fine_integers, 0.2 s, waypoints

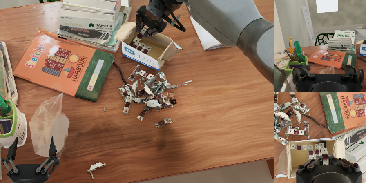R 714 -104 94, 16 28 -95, 65 69 31, 15. L 416 226 146, 95 -12 -27, -14 -99 -4, 89. Camera 117 11 1006, 41 -7 -91, -17 -98 0
71425,-10428,9353,11136,28459,4914,1543,41579,22621,14574,24563,-2089,18632,8940

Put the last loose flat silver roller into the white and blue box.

71376,-10425,7786,11138,28477,4868,0,41579,22621,14574,24563,-2089,18632,8940
